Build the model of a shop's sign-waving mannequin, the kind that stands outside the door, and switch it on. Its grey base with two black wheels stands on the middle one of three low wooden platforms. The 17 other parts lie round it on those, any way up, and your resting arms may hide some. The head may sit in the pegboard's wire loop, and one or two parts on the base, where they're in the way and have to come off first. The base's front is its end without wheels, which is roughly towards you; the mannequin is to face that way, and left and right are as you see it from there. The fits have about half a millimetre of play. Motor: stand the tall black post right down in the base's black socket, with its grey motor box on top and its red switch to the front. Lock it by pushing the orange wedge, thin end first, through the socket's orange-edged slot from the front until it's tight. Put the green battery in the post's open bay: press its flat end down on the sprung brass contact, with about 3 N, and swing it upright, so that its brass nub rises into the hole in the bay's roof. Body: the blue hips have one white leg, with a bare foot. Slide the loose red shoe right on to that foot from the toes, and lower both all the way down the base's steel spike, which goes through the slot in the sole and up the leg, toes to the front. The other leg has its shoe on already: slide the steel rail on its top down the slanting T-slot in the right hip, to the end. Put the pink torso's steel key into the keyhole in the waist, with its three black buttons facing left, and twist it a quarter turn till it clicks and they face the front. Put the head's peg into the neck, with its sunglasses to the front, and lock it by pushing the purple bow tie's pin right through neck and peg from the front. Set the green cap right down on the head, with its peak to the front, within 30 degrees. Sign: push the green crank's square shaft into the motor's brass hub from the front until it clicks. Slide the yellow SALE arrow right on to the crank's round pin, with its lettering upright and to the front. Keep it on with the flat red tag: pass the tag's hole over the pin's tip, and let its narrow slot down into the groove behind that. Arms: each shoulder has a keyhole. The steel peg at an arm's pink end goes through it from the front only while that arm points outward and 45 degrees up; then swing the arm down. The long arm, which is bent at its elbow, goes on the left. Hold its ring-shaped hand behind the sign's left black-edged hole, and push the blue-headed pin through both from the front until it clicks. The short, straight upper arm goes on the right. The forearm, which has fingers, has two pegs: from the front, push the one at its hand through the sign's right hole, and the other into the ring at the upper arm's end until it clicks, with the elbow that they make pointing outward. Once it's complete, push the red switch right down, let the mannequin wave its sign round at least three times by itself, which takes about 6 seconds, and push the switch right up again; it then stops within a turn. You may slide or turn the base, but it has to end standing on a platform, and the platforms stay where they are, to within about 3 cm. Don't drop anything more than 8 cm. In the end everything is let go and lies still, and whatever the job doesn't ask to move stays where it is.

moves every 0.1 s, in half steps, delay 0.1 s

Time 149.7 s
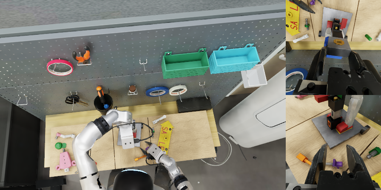C569 R499793292428543554560502580037e547749232 L480755305501600502400501503044e446699281

L497484508509500500490
L500492504
L503502501
L503506505
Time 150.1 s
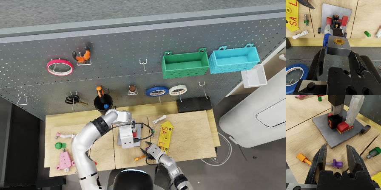C569 R499793292428543554560502580037e547749232 L480753307500600505400500502044e445698281

L504506503
L506506499
L505508493e504492500
L504508491e504490498
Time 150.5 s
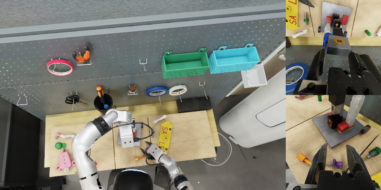C569 R499793292428543554560502580037e547749232 L480753308500600507400500502044e446698281

L503508487
L500508487
L499508489
L498508492
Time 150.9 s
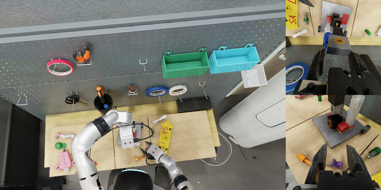C569 R499793292428543554560502580037e547749232 L480753307500600507400500502044e446696280

L497508495
L498508496
L499508498
L502508499
